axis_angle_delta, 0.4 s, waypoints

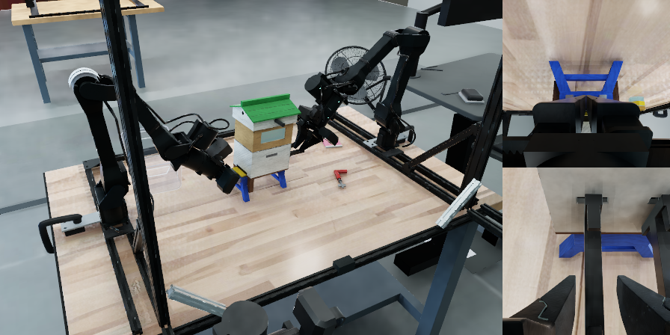R 13 -112 109, -7 69 -72, 100 10 -1, 21. L 12 116 64, 8 -77 -64, 99 10 0, 0. Camera -937 524 731, 76 -38 -52, -44 -90 0

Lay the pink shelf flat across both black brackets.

right position: 5.3 -5.9 0.2; rotation: -0.39 0.91 -0.14 7.5; gripper: 3.3
left position: 0.0 -0.1 0.1; rotation: -0.06 -0.93 -0.35 0.7; gripper: 0.0
